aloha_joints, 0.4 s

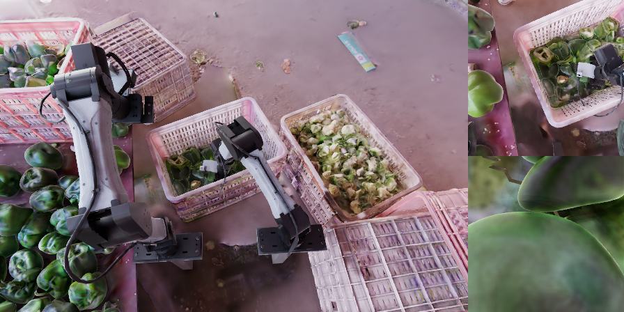R joints 28 163 87 -4 -10 -52, 363 36 92, 6 23 -97, 99 -16 2, 93. L joints 12 78 98 -83 6 12, 280 233 665, 47 -1 -88, -3 -100 -1, 98. Camera -180 -18 1202, 51 -1 -86, -6 -100 -2
[0.212, 1.353, 1.718, -1.453, 0.103, 0.209, 1.00, 0.495, 2.850, 1.510, -0.068, -0.177, -0.904, 0.94]

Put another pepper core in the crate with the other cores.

[0.212, 1.353, 1.718, -1.453, 0.103, 0.209, 1.00, 0.495, 2.838, 1.508, -0.070, -0.183, -0.899, 0.95]
